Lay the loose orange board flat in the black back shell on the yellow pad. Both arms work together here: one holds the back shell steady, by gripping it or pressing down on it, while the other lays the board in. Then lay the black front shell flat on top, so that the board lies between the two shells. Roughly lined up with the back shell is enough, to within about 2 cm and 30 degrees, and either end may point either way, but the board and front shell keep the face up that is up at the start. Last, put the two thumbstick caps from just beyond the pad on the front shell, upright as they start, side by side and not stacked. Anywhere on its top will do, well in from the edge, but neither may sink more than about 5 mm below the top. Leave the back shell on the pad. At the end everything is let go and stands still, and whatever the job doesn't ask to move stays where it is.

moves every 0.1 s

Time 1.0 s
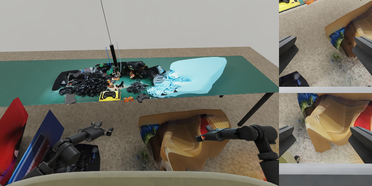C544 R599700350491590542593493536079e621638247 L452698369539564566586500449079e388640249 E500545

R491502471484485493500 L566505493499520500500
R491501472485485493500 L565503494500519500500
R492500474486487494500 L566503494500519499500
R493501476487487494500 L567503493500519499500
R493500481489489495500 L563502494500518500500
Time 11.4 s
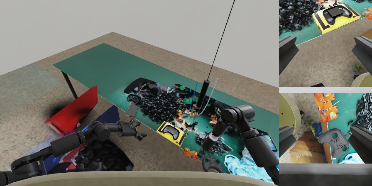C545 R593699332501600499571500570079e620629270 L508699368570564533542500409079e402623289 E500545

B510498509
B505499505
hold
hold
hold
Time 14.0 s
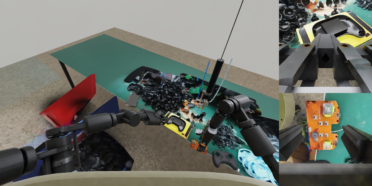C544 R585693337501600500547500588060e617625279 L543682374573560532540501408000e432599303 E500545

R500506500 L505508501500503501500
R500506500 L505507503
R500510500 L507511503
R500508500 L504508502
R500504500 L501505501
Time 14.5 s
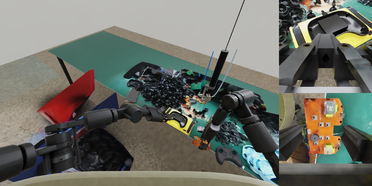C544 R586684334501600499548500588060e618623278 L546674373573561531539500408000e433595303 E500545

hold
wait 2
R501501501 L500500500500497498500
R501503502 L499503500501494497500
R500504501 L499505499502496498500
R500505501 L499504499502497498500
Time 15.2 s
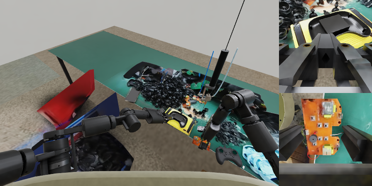C544 R586684335500600500548500588060e618623278 L547674373574557536545499411000e430602301 E500545

R501505501 L499504500e500514490
R501504500 L500505499e504507493
R500504500 L500503500
R500505500
R500503500
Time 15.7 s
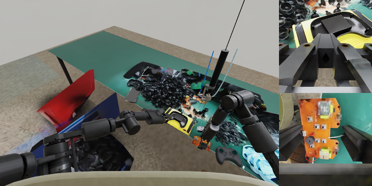C544 R586686335500600500548500588061e618623278 L546675374574556538546500411000e430605299 E500545

L500502500
L500502500
hold
R501500500
R501499500
R500500500
hold
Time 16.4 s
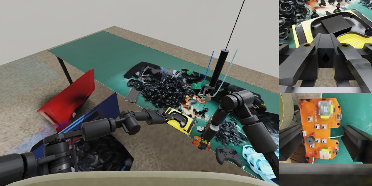C544 R586686335500600500548500588061e618623278 L546675374574556538546500411000e430605299 E500545

R500501500500500500487 L500502500
R500501500500500500487
R500500501500500500490
R499500500 L500500500
R497500498
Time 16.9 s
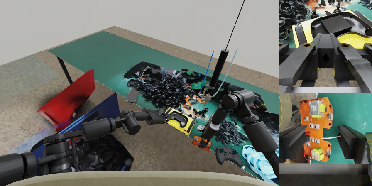C544 R587685337501600501549498587048e618622279 L547675374574556538546500411000e430605299 E500545

hold
R500492499 L499502499
R500484499500501500500
R496476504500503500500
R493467512500504500500
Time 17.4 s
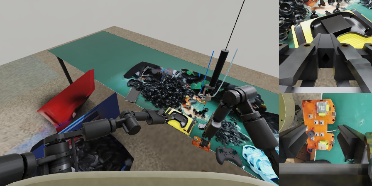C544 R586678336501600500551500586048e616620282 L547675373574556537545500411000e430605299 E500545

R484478527500505500500 L500501500
R475490540500505500500 L500502500
R471496545500505501500
R469498549501504501500
R471499546500504500500
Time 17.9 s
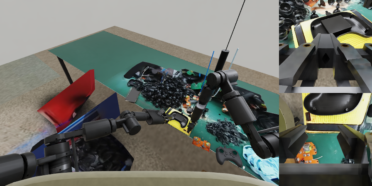C544 R574674361500600499558500581048e602608301 L548675376574556538546500411000e432605300 E500545

R470498545500504500500
R475500536501503500500
R480502526501503500500
R483506516
R486510509
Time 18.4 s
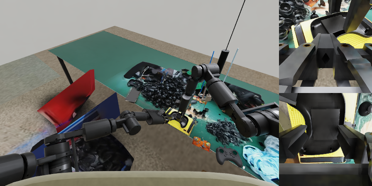C544 R563676375501600500562500578048e588594310 L548675376574556538546500411000e432605300 E500545

R492509503
R498507501
R500504500 L500501500
hold
hold
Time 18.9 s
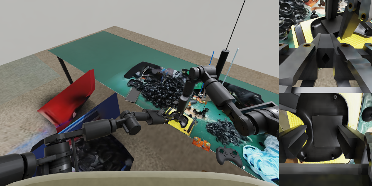C544 R562678376500600500562500578048e586593310 L548675376574556538546500411000e432605300 E500545

hold
R501492499500499500518
R501483498500498500518
R510483486501497499514
R518485474501496499500
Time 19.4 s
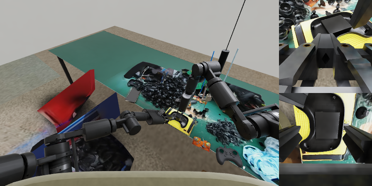C544 R564671373501600502559498581065e591597308 L548675376574556538546500411000e432605300 E500545

R526494462501495499500
R533501452501495499500
R534503450501495499500
R535502451501495498500
R532509454500495498500
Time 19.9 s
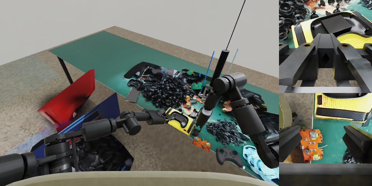C544 R579671350503600504552495585065e609615294 L548675376574556538546500411000e432605300 E500545

R527511461501495499500
R519521474
R511529486
R504525494 L500499500
R501518498
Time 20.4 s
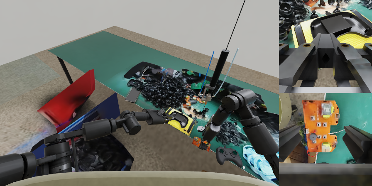C544 R587682338503600504548495587065e619623281 L548675376574556538546500411000e432605300 E500545

R500509499
R500501501 L500501500
hold
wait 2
R500502499
R500506498 L500500500
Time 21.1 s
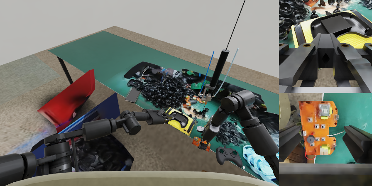C544 R587684338503600504548495587065e619623280 L548675376574556538546500411000e432605300 E500545

R500508498
R501507498 L500499500
R501507498
R500508498
R500506499 L500501500
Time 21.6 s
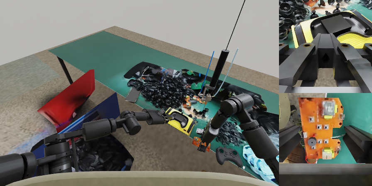C544 R587687337503600504548495587066e620625278 L548675376574556538546500411000e432605300 E500545

R500502500
R500499501
L500499500
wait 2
R500500500
R500499500 L500500500
R500500500 L500501500
R500500500
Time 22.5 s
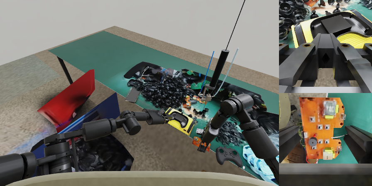C544 R587687337503600504548495588068e620625278 L548675376574556538546500411000e432605300 E500545

hold
hold
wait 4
R500499501500500500478
R501497502500500500478
R501497502500500500486
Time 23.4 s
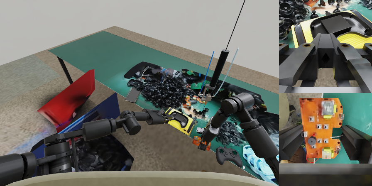C544 R588686338503600505548494587056e620624279 L548675376574556538546499411000e432605300 E500545

R500500499500500500491
R499500500500500500491
R499501500500500500491
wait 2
R500492500
R500483500500501501490
R496473505499503501490
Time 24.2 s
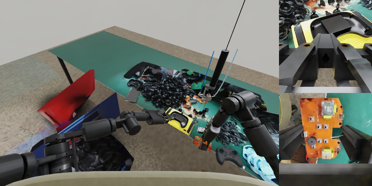C544 R588682337503600503550496587056e619623281 L548675376574556538546500411000e432605300 E500545

R493467511499504500490
R484477527500503500490 L500500500
R476489540500504501490
R471496546500504501490
R469499549500504501490
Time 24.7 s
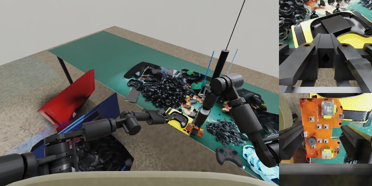C544 R577674355502600502557497582056e606613296 L548675376574556538546500411000e432605300 E500545

R471500547500504501490
R472500545500504500490
R476502536
R478503528500502501490
R482507517
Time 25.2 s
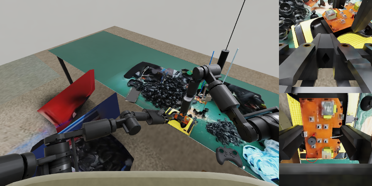C544 R565675374502600501561498579056e590598308 L548675376574556538546500411000e432605300 E500545

R487513506
R492511502 L500501500
R498508501
R500504500
hold
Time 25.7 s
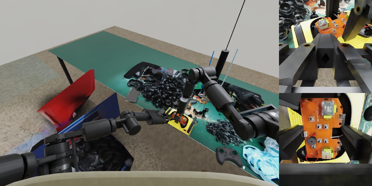C544 R562679375501600501561498579056e586595309 L548675376574556538546500411000e432605300 E500545

hold
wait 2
R500500501500500500514
R500500501500500500508
R500501501500500499506
hold
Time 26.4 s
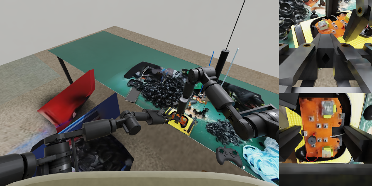C544 R562679375502600501561498579063e586595309 L548675376574556538546500411000e432605300 E500545

hold
hold
R500491499
R500482499
R500480493506499496500
R500481485512498493500
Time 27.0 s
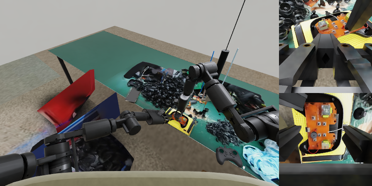C544 R561671374506599509560490579063e588600306 L548675376574556538546500411000e432605300 E500545

R500490474519496487500
R501500464524495482500
R501502462526494481500
R500499464527494481500
R507503463526494482500
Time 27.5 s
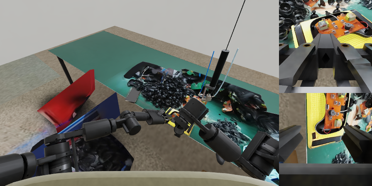C544 R562669358531582549544442568063e594621287 L548675376574556538546500411000e432605300 E500545

R509502464527493483500
R519504459522488489500
R526504454518481493500
R533507454517480495500 L500501500
R536509456516480495500e575486472
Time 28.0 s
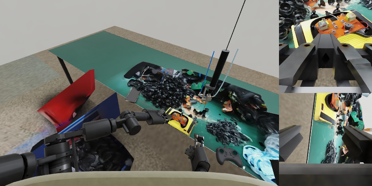C544 R574671332521546586516411543063e623628264 L548675376574556538546499411000e432605300 E500545

R540509458516480494500e569478477
R537509457516480494500
R540509458515482495500 L500500500
R542509461513485496500
R536508468508491497500
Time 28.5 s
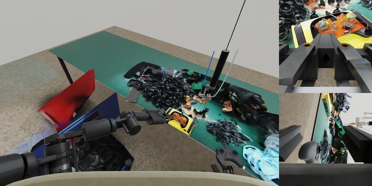C544 R595675310495521598500402521063e650617252 L548675376574556538546500411000e432605300 E500545

R533507475504497498500
R523505485
R513502493502500499500
R506501497
R501501499
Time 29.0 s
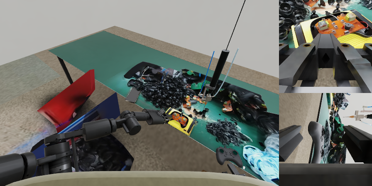C544 R604677304494518598499402517063e652616247 L548675376574556538546500411000e432605300 E500545

hold
hold
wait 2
R500504503504499500471 L498493500500502501500
R500508504508499501471 L496485499500503501500
R500510506510499501480 L483478500499505502500
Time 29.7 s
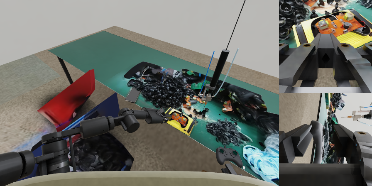C544 R604679305493510599499400510032e649619246 L546672375574558535543500410000e428604302 E500545

R500510509512498501500 L471474501499507503500e468504508
R499509510508499500505 L461475501499508502500e464507505
R498507510 L455478501498508502500
R499504510 L459483501498507503500
R500503509 L466485502499505502500e479500502
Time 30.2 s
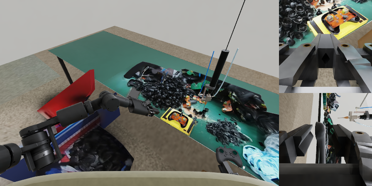C544 R604682310491500600500400500032e643624245 L525660376575562523530500404000e410603307 E500545

R500501506 L478489502500503501500e489505497
L488491501500502500500
L494496500
L499498501
hold
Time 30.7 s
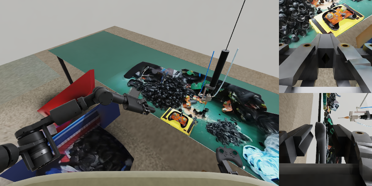C544 R604682311491500600500400500032e643624246 L520658376575563521527500404000e406604307 E500545

hold
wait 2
R500501500500500500468
R500501500500500500468
R500500500500500500479
R500500500500500500490
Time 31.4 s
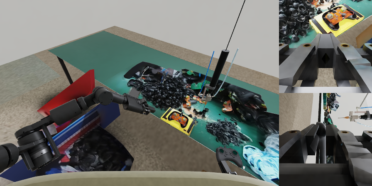C544 R604682311491500600500400500011e643624246 L520658376575563521527500404000e406604307 E500545

R500500500500500500490
R500500500500500500490
R499491501
R498481502500502500490
R486479514500504500490
R474481526500505501490
R465486535500506501490
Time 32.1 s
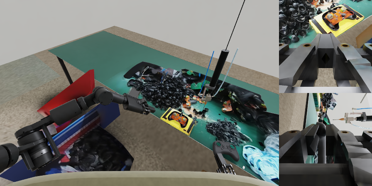C544 R597674319498500600499400500011e642623251 L520658376575563521527500404000e406604307 E500545

R459490540500506500490
R456493542500506501490
R456494542500506501490
R456496542500506501490
R456497542500506501490e453513511
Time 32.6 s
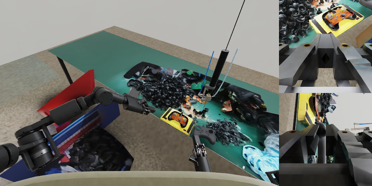C544 R573671342510500600499400501011e621630260 L520658376575563521527500404000e406604307 E500545

R456498541500506501490e448511510
R454500541500505501490
R458500540500505500490
R460499538500505500490
R467503530500504500490
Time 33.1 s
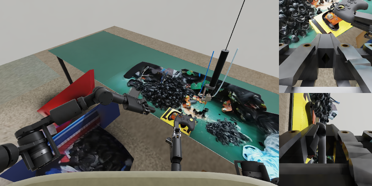C544 R554671362519500598499400500011e594632266 L520658376575563521527500404000e406604307 E500545

R473506522
R479506515
R485506510
R493503505
R497500501e493500497
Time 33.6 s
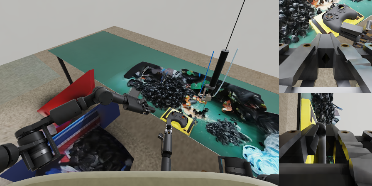C544 R544674370520500598499400500011e578629268 L520658376575563521527500404000e406604307 E500545

Re495500497
hold
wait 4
R500501499
R501502498
R500503499
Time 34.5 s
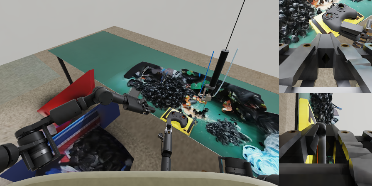C544 R544674370520500598499400500011e577629268 L520658376575563521527500404000e406604307 E500545

R500504500e491499497
R500504500e491499496
R499503500e490499497
R500504500e490498498
R500500500
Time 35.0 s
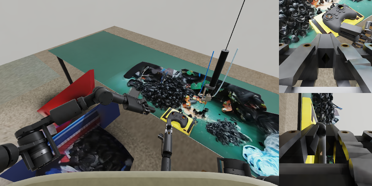C544 R545675370520499598499400500011e575629267 L520658376575563521527500404000e406604307 E500545

R500500500
R501502500
hold
hold
hold
R500501500500500500514
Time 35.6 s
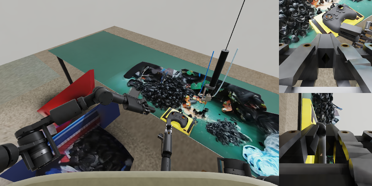C544 R544675370520499598499400500011e576629267 L520658376575563521527500404000e406604307 E500545

R501501500500500500507
R500500500500500500506
hold
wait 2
R499500492
R497499484
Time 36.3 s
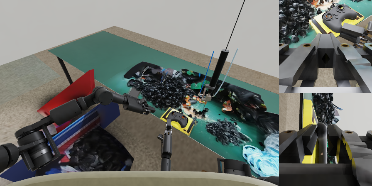C544 R544675368520500598499400500017e575629266 L520658376575563521527500404000e406604307 E500545

R497495483499504506500
R498489486498508511500
R499482492497514518500
R501478497496518523500
R504479500495518525500
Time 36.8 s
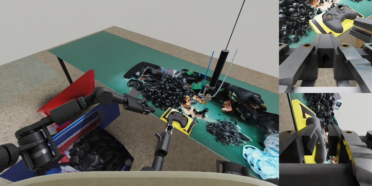C544 R544668362540515591529404503017e571628265 L520658376575563521527500404000e406604307 E500545

R508481503495519526500
R512486505495519526500
R517492506495518524500
R522496508495519525500
R524499509496519525500
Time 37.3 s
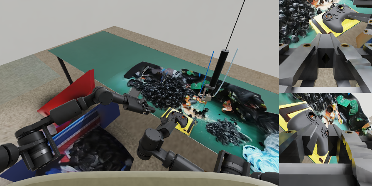C544 R552663365554546570570429492017e567624272 L520658376575563521527500404000e406604307 E500545

R525500510496519525500
R526501510495519525500
R526500510495519525500
R524500509495519525500e515490527
R525501509495519525500e519490529
